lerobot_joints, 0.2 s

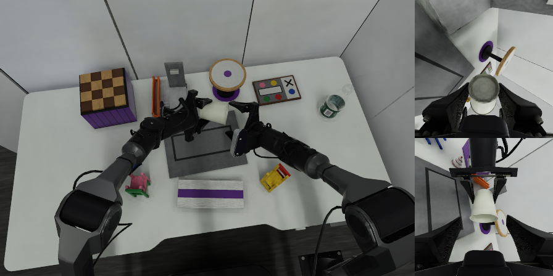R joints 15 108 -53 -44 -31 -31, 444 -101 135, 71 57 -43, 60 -16 78, 92. L joints -26 128 -90 -86 25 -10, 493 -31 111, 48 -70 -52, 60 -16 78, 58. Camera 109 12 860, 36 -4 -93, -12 -99 0
{"right_j1.pos": 15.0, "right_j2.pos": 108.1, "right_j3.pos": -52.9, "right_j4.pos": -44.2, "right_j5.pos": -30.8, "right_j6.pos": -30.9, "right_grip.pos": 92, "left_j1.pos": -25.9, "left_j2.pos": 127.7, "left_j3.pos": -90.0, "left_j4.pos": -86.1, "left_j5.pos": 25.3, "left_j6.pos": -10.2, "left_grip.pos": 59}

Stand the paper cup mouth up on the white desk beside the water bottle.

{"right_j1.pos": 16.3, "right_j2.pos": 112.2, "right_j3.pos": -57.0, "right_j4.pos": -41.7, "right_j5.pos": -30.1, "right_j6.pos": -32.3, "right_grip.pos": 92, "left_j1.pos": -25.9, "left_j2.pos": 127.7, "left_j3.pos": -90.0, "left_j4.pos": -86.1, "left_j5.pos": 25.3, "left_j6.pos": -10.2, "left_grip.pos": 57}
